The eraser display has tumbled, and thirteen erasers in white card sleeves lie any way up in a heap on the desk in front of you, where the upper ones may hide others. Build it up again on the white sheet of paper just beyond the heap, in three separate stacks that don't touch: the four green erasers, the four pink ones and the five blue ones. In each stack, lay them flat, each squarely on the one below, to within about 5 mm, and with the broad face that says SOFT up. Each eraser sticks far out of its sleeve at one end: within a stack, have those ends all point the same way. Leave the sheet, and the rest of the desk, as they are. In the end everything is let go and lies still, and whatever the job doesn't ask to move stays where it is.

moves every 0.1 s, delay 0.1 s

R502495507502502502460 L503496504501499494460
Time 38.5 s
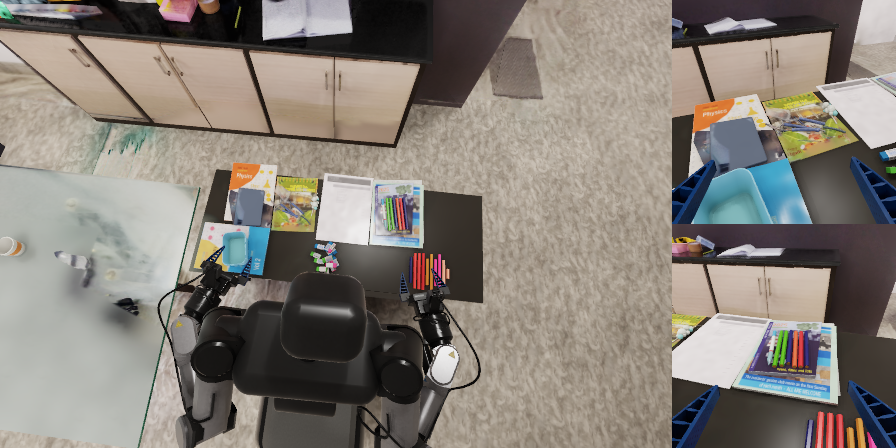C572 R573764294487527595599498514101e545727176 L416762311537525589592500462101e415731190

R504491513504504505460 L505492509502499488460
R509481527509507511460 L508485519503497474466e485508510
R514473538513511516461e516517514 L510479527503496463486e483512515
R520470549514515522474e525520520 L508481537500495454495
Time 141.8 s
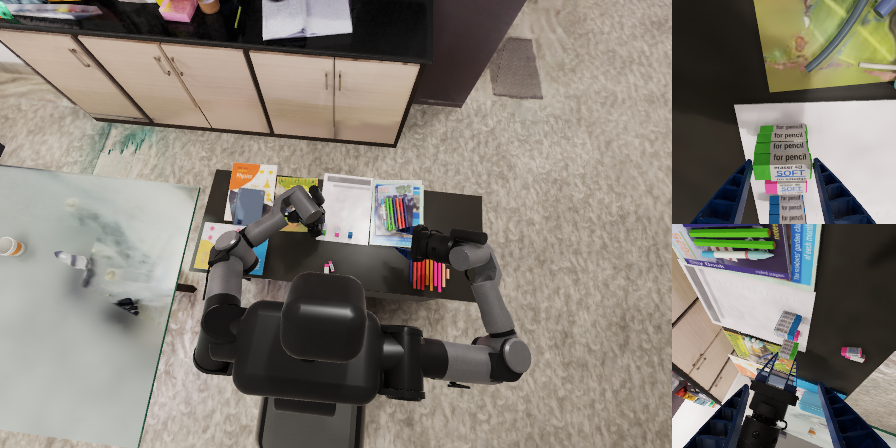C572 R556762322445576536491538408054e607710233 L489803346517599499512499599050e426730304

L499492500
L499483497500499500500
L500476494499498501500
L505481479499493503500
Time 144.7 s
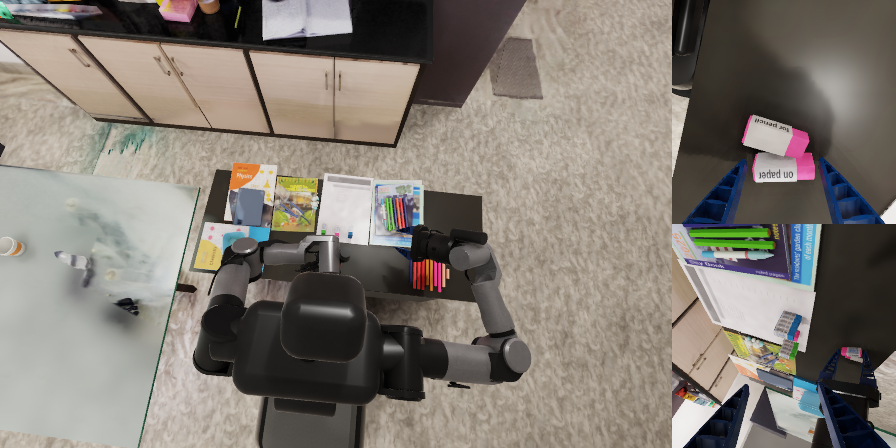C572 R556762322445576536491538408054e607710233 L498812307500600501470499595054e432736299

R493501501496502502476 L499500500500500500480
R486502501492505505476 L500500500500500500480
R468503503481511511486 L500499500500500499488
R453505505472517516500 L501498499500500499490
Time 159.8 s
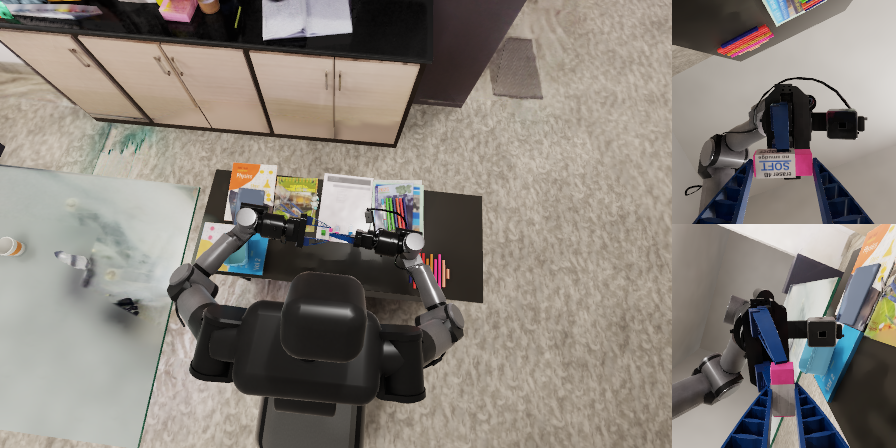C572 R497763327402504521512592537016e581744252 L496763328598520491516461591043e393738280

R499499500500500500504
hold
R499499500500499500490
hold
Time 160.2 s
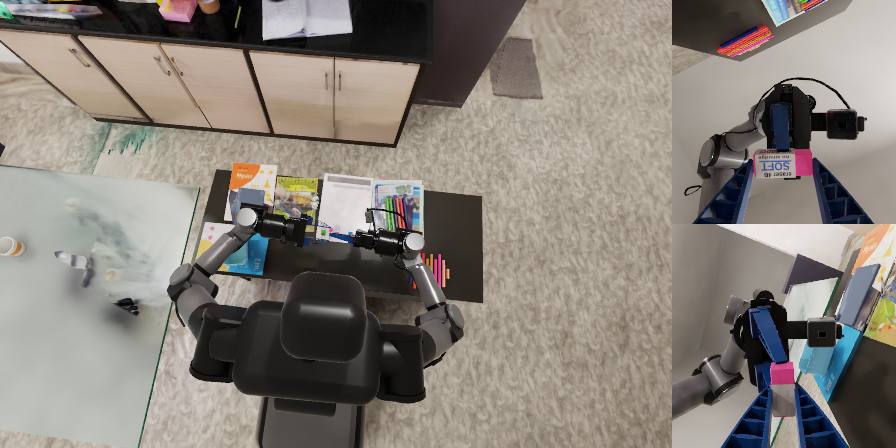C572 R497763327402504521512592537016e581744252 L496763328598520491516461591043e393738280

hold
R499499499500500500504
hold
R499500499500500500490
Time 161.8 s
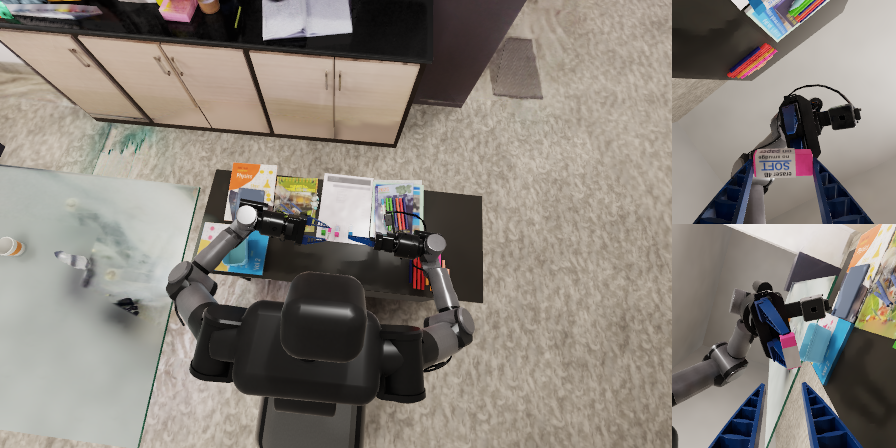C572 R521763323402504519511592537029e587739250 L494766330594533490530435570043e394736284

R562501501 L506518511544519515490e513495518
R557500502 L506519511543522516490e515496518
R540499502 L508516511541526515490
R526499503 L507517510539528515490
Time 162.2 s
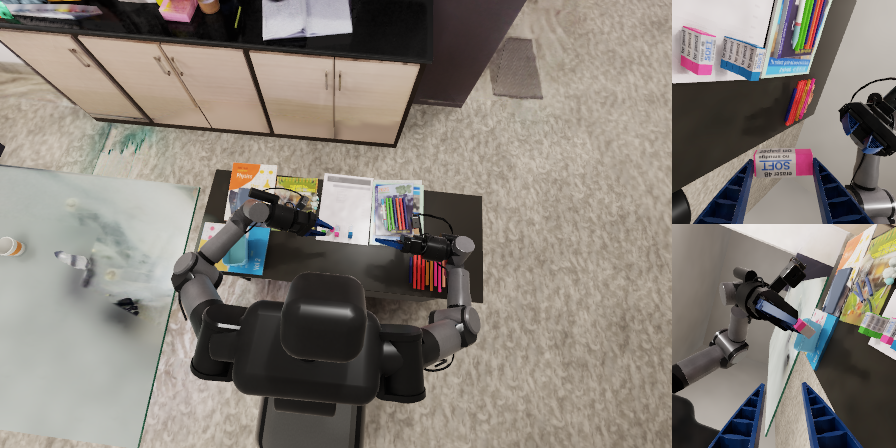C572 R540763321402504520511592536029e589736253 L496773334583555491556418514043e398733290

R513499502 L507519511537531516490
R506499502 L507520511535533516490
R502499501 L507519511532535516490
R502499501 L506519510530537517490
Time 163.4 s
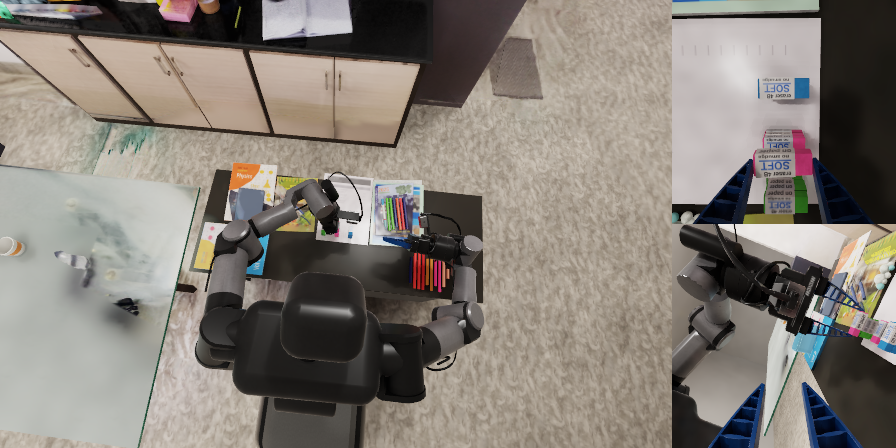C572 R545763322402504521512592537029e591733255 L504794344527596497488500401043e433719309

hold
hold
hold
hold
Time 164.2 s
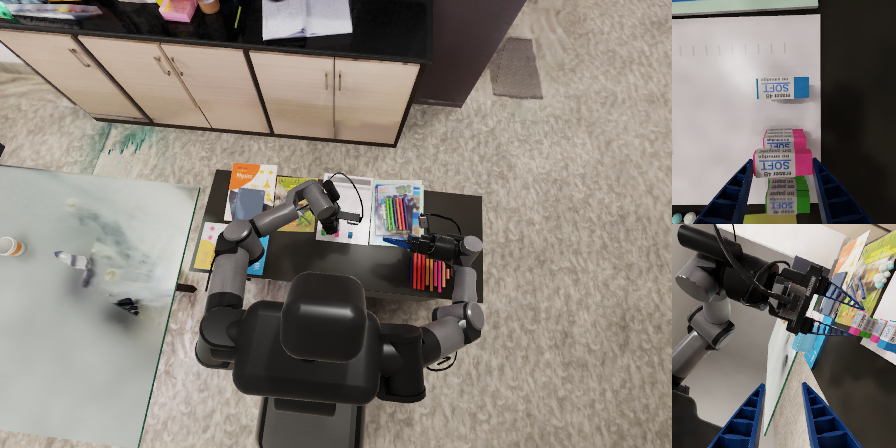C572 R545763322402504521512592537029e591733255 L503795344527596497488500401043e434720309

L498520499
L501518498
L503513499
L503507499
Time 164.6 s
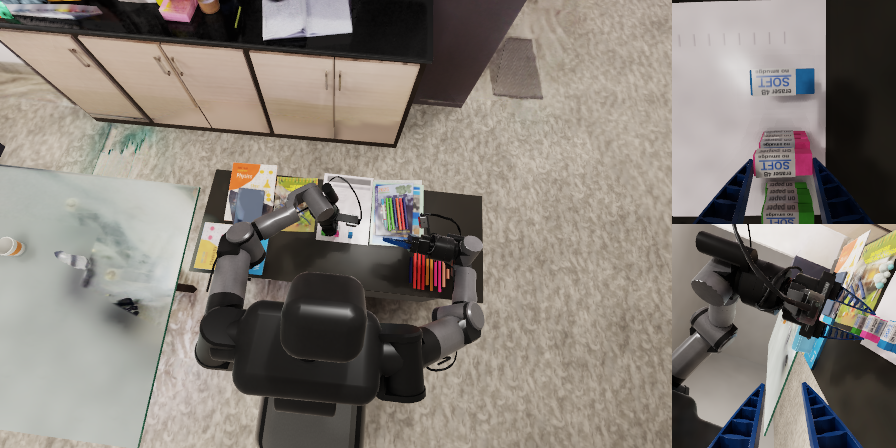C572 R545763322402504521512592537029e591733255 L503801344526596497488500401043e435722308

L501504499
L500502499
hold
hold
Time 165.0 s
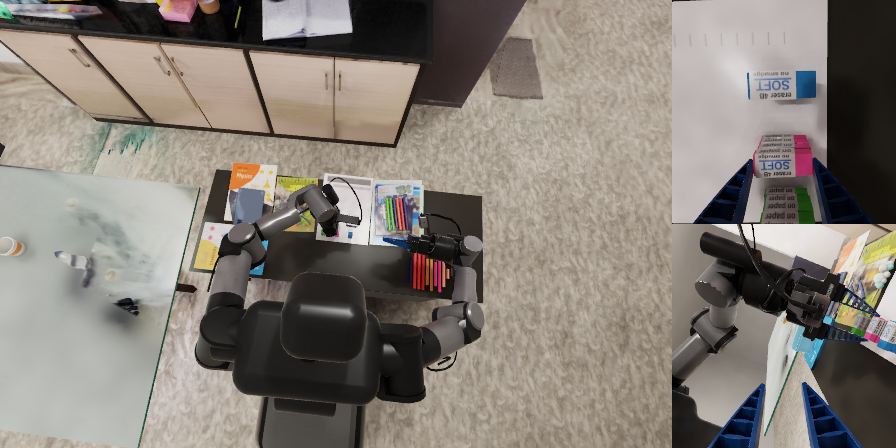C572 R545763322402504521512592537029e591733255 L503802344526596497488500401043e436723308

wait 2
L500500500500500500514
L500500500500500500512
L500496500500500500508
L499492500
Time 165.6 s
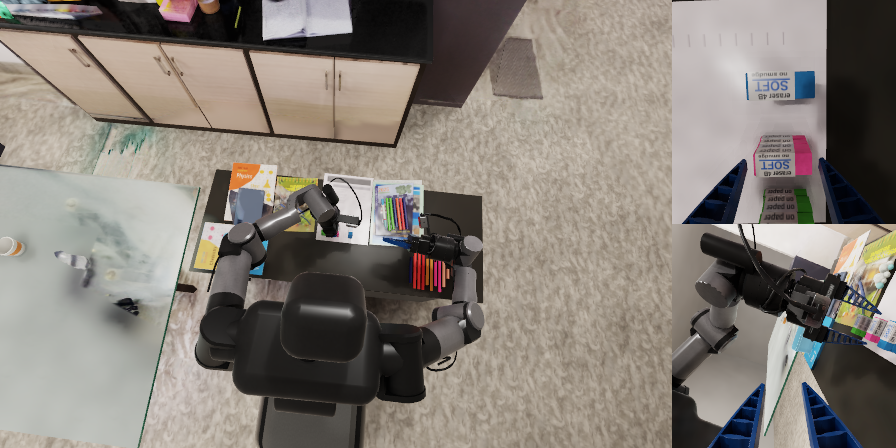C572 R545763322402504521512592537029e591733255 L503802344527596497488500401054e435722308

L493482498
L488473495
L477470490
L470470485
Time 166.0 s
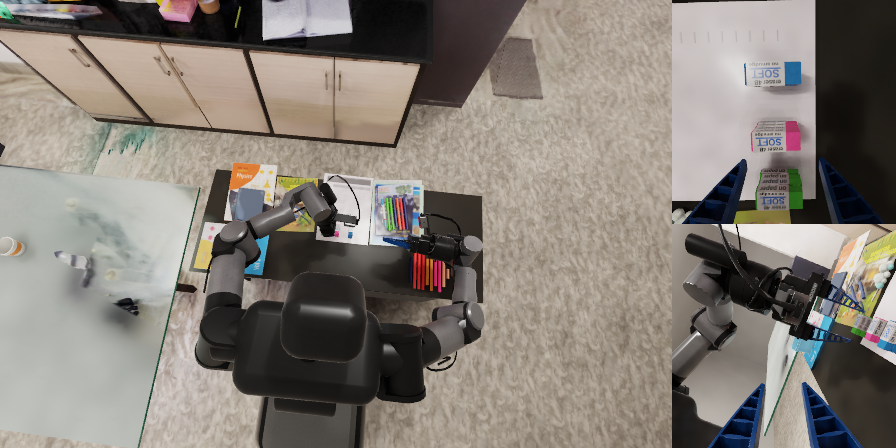C572 R545763322402504521512592537029e591733255 L498793341527596497488500401054e428720309

L473480487500500500506
L483487491500500500506
L492494495
L497497499
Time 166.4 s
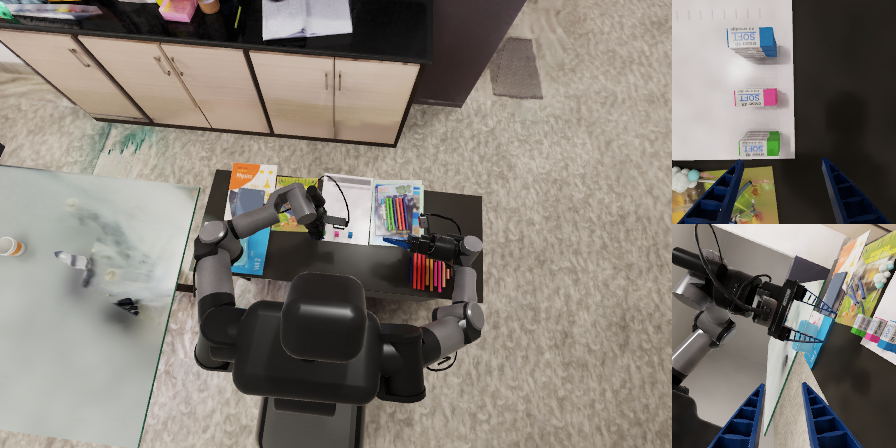C572 R545763322402504521512592537029e591733255 L490787338526596497488500401059e418718308

hold
hold
hold
hold
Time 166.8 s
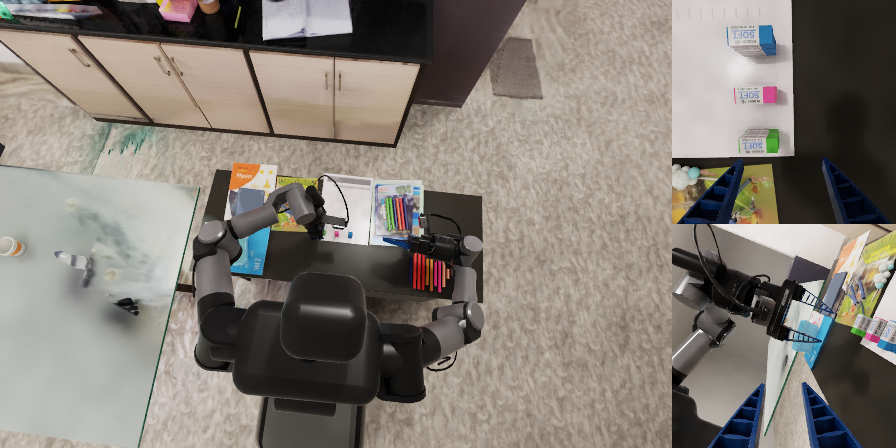C572 R545763322402504521512592537029e591733255 L490787338526596497488500401059e417718308

hold
hold
hold
hold
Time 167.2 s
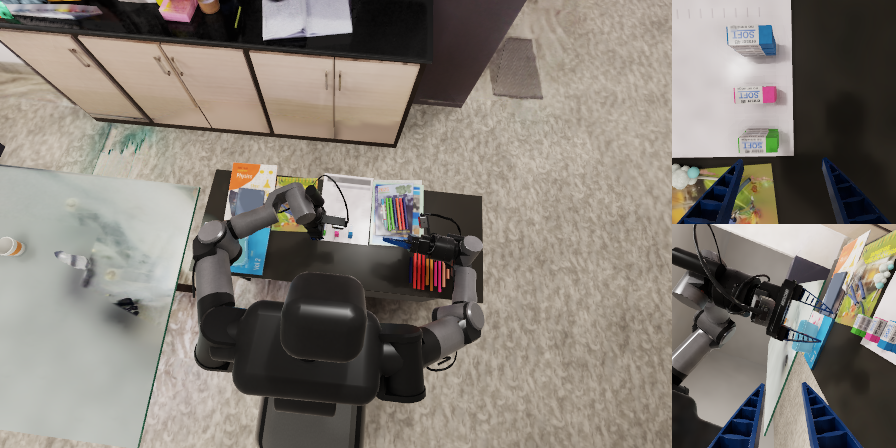C572 R545763322402504521512592537029e591733255 L490787338526596497489500401059e417718308

hold
hold
hold
hold
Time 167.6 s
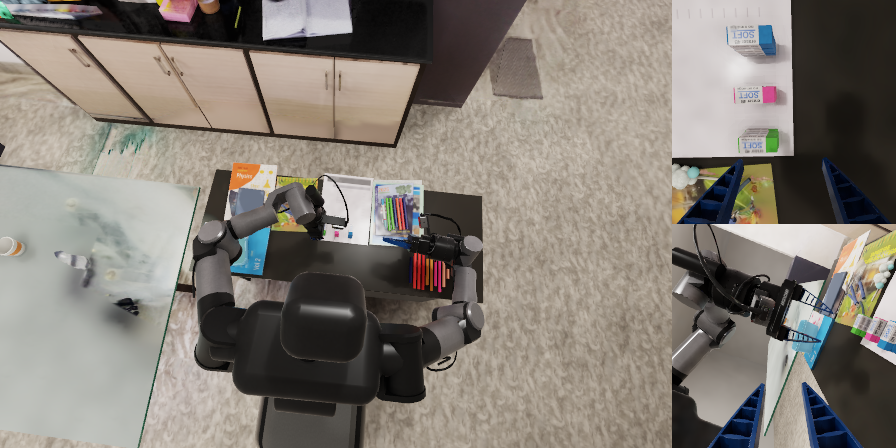C572 R545763322402504521512592537029e591733255 L490787338526596497488500401059e417718308

done
